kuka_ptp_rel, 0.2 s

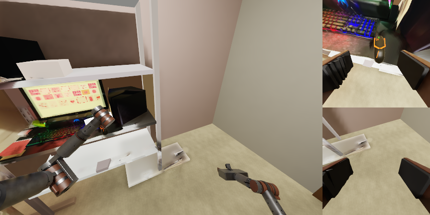R joints -102 79 113 -99 25 46 -10, 651 -457 -239, 73 1 -68, -1 -100 -2, 72. L joints -132 -76 125 -98 10 115 -69, 765 425 109, 56 41 -72, 60 -80 1, 69. Torso joints 348. Base. Camera 147 0 565, 88 0 -47, 0 -100 -2

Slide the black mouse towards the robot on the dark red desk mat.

END
